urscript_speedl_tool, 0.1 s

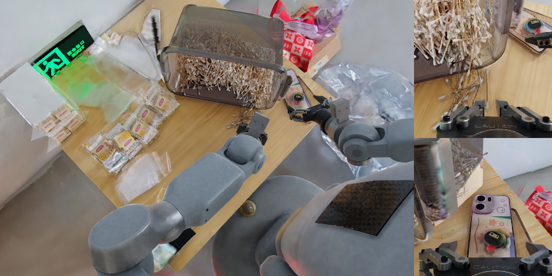R 310 959 386, -24 70 67, 94 0 34, 100. L 157 968 297, 23 84 49, 90 0 -43, 18. Camera 994, 0 97 26, 100 0 0

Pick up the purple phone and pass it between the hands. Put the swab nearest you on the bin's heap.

speedl(in_tool([-0.008, 0.002, 0.052, 0.00, 0.00, 0.00]), a=5) # right
rq_move(0) # right
speedl(in_tool([0.004, 0.008, 0.046, 0.00, 0.00, 0.00]), a=5) # left
rq_move(209) # left
